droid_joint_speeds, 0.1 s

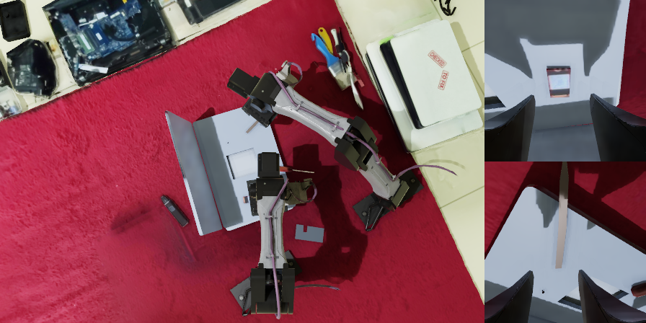R joints 23 131 121 -79 5 96, 410 -23 84, 5 -8 -100, -96 -29 -3, 40. L joints -34 88 57 -61 0 82, 218 116 61, -3 2 -100, -90 44 3, 50. Camera 188 153 1461, 10 -5 -99, -56 -83 -1

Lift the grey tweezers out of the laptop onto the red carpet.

[-0.01, 0.04, 0.05, -0.04, 0.03, 0.01, 0.54, 0.02, 0.00, 0.00, 0.00, 0.00, 0.02, 0.42]
